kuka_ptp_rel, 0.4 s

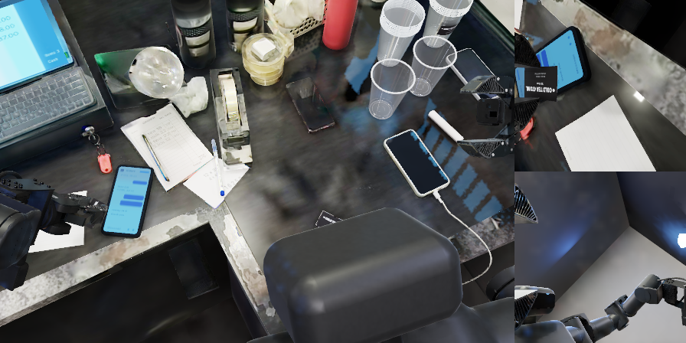R joints 13 -76 10 -101 87 66 -86, 303 -272 372, -6 93 37, -78 19 -60, 68. L joints -85 82 -88 -116 -103 -52 10, 441 317 87, 38 -32 -87, 64 77 -1, 32. Camera -27 110 981, 46 -11 -88, -23 -97 0

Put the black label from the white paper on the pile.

R: GRIP(68.0)
L: PTP_REL {A1 -0.60, A2 -2.69, A3 0.48, A4 -4.01, A5 1.87, A6 -1.62, A7 -2.33}
L: GRIP(26.6)
